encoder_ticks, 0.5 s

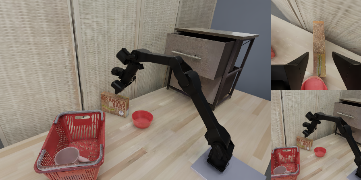R joints 10 131 127 -60 -8 -15, 532 121 157, 41 22 -89, 46 -89 -1, 53. Camera -85 542 536, 67 -59 -45, -64 -77 6
2164,3534,3490,1368,1955,1875,53

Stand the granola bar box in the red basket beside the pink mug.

2166,3545,3366,1502,1953,1871,50
